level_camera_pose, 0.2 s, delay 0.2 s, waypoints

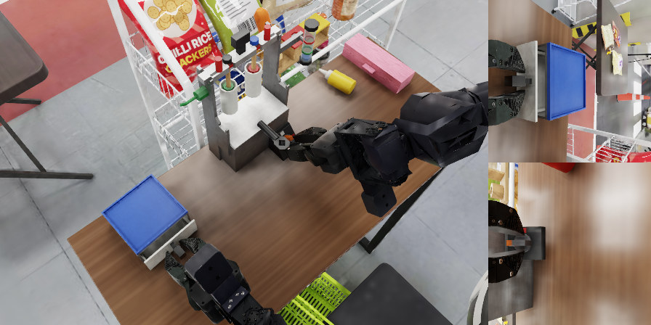R 92 715 449, -46 71 53, -75 1 -66, 22. L -128 729 229, -60 50 62, 72 0 69, 26. Camera 774, -1 87 49, 100 1 0
R523679362454571553425501434022 L468682307440550562572500569026

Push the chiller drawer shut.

R523679362454571553425501434024 L465682311440550562572500569027
